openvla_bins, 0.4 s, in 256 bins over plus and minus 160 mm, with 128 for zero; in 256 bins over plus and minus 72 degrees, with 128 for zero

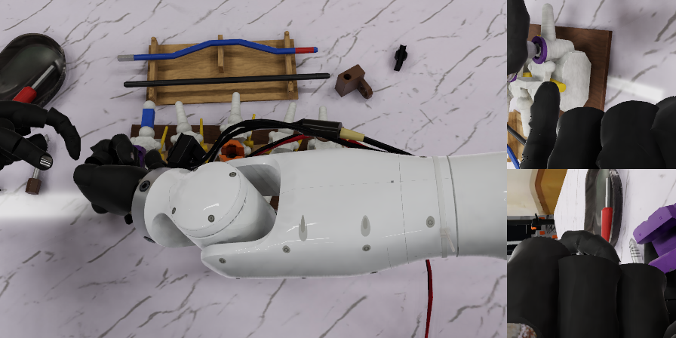R -162 -16 640, 2 -37 93, 100 5 -1, 24, tips -15 -122 208, -6 -153 199, -24 -125 103, -9 -127 94, 10 -120 89. L -255 -9 622, 87 49 -9, 22 -21 95, 43, tips -14 132 200, -7 180 194, -15 136 94, 0 135 82, 16 127 79. Camera 700, -2 -35 -93

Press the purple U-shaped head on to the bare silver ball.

128 129 128 129 128 128 28 128 128 128 128 128 128 128 128 128 128 128 128 128 128 128 147 124 142 128 131 137 123 128 128 128 128 128 128 128 128 128 128 128 128 128 128 128
